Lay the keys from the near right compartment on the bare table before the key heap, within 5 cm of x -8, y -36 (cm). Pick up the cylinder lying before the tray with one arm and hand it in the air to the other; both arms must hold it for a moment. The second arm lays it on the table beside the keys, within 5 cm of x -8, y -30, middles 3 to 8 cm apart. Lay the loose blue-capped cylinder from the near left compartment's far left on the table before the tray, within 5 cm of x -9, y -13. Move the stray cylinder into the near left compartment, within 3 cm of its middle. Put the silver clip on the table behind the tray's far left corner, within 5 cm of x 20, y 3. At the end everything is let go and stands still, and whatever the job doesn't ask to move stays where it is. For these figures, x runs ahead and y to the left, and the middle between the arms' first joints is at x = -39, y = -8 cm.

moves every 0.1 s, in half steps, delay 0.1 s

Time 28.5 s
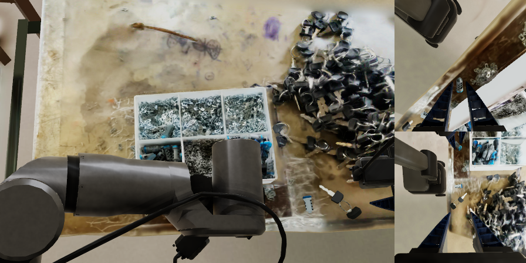C572 R573678281474597498492500600049e619606224 L512705274500600500429500570030e451611264

hold
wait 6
L500470500
L500440500
L492422514500504500500
L483424525500506500500
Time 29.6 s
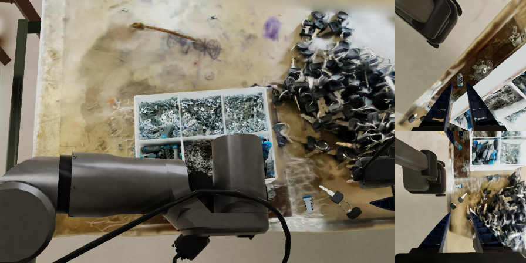C572 R573678281474597498492500600049e619606224 L511696275500600499430501571030e449609263

L471444543500510497500
L463462553498514496500
L468480541498508499500
L468492541497510500500
L460500550496516499500
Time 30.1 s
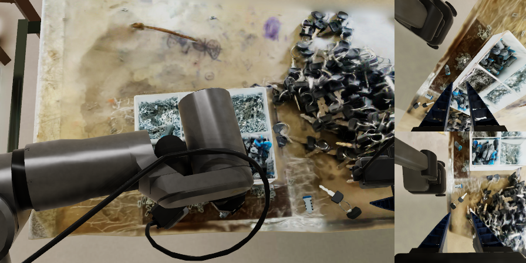C572 R573678281474597498492500600049e619606224 L504687285501600498439502579030e442606262

L451502561497514498500
L471502536498506499500e492494497
L471500536497508500500e500492497
L463500550498514499500
L453504559496514499500
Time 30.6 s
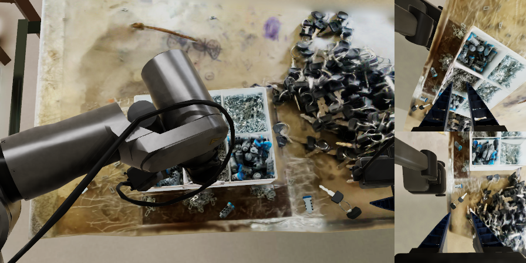C572 R573678281474597498492500600049e619606224 L495687297503600496449505586030e440608262

L468504533497508500500
L473502534497508500500
L465502544496514499500e513504503
L461502549497510498500e518504504
L470502538500508500500
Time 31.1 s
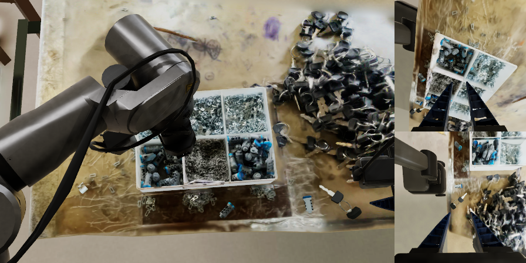C572 R573678281474597498492500600049e619606224 L486688308503600492459508591030e441611263

L478502531498508499500
L479502524497508500500
L481502521497504500500
L488502516497504500500e522500502
L490502513498504499500e520498501
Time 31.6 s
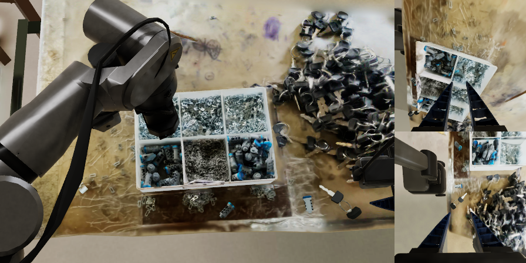C572 R573678281474597498492500600049e619606224 L482689314504599490465511593030e445614264

L488498516
L490500513500504500500
L493502509
L492502507
L492500507497502500500
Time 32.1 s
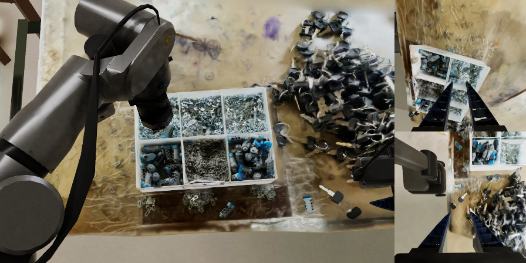C572 R573678281474597498492500600049e619606224 L479688318504600491467510594030e448615265

L496500502
hold
hold
hold
hold
hold
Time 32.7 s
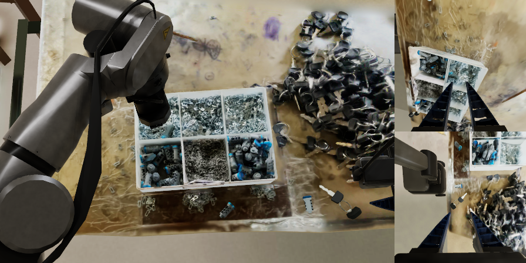C572 R573678281474597498492500600049e619606224 L479688318503599490467511594030e450616265

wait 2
L500506497498494499500
L500510497494486498500
L500522497494484498500
L496532499497484500500
L500538497498490499500
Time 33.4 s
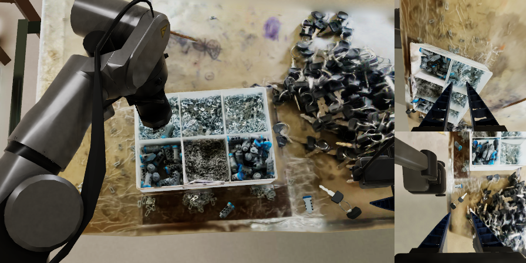C572 R573678281474597498492500600049e619606224 L479692317506599487458515590030e451618265

L498534499
L498526499500496500500
L500522500
L499518502
L498516503
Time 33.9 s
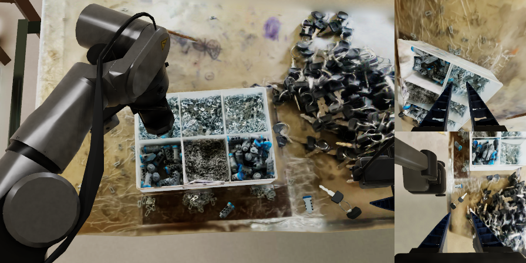C572 R573678281474597498492500600049e619606224 L480699317507599486456516588030e449620266

L499514502
L500512500
L499512502
L498514503
L498510503
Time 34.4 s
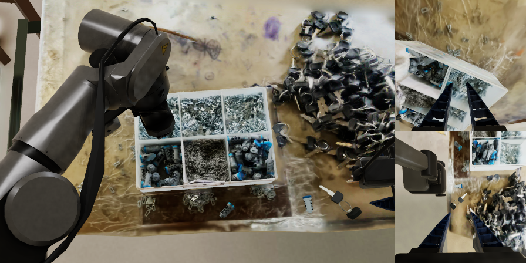C572 R573678281474597498492500600049e619606224 L480701316507599486456516588030e449621266

L498504503
hold
L498500503500500500470
L498500503500500500470
L500502500500500500483
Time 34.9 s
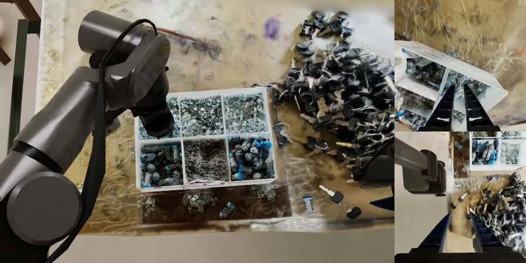C572 R573678281474597498492500600049e619606224 L479702317507599486456516588014e449622266

L500502500500500500487
L500500500500500500487
L499500502502500501487
hold
hold
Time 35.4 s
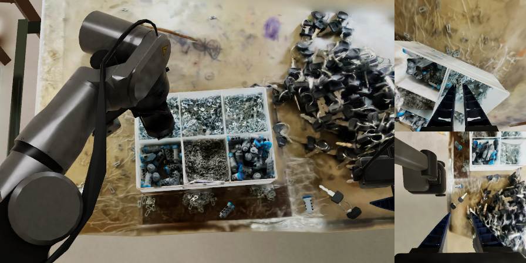C572 R573678281474597498492500600049e619606224 L480702316507599485457516589014e449622266

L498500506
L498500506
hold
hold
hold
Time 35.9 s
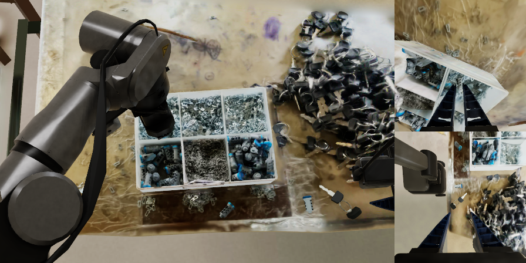C572 R573678281474597498492500600049e619606224 L479702317507599486456516588014e449621266

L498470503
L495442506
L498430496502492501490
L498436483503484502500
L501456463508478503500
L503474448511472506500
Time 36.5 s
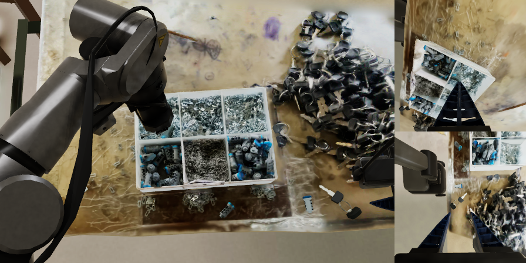C572 R573678281474597498492500600049e619606224 L479689314506599490446512583000e445613264

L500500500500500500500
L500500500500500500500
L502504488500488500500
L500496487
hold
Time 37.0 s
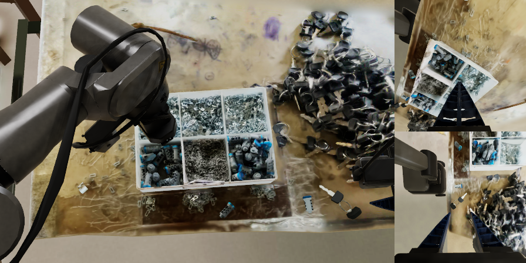C572 R573678281474597498492500600049e619606224 L479688311505599492441510580000e439607262

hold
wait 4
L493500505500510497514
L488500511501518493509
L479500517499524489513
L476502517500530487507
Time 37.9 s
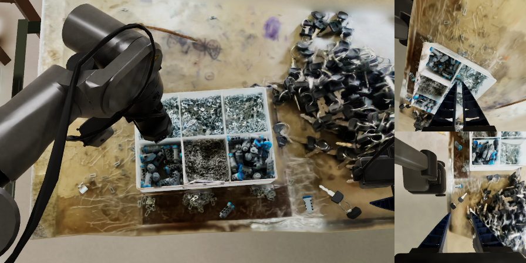C572 R573678281474597498492500600049e619606224 L477688313509599491452512587011e438608262

L484502510499516492505
L487500507498514493509
L487498510499520492508
L487502510499518492505
L493502505498512493500
